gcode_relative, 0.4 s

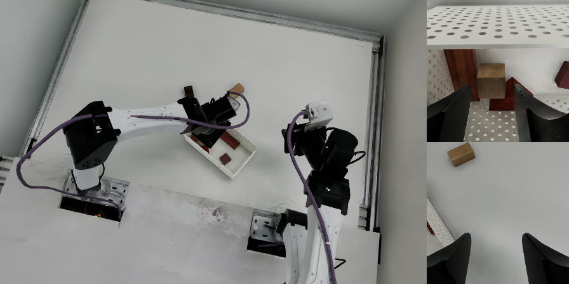R 266 -253 205, 79 39 -48, 44 -90 -1, 52. L 239 -7 52, 26 -14 -95, -48 -88 0, 41. Camera -31 -84 998, 26 5 -96, 21 -98 0

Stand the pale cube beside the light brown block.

T2 G91 G1 X0.1 Y0.0 Z-10.1 A0.0 B0.0 C0.0 S40.6
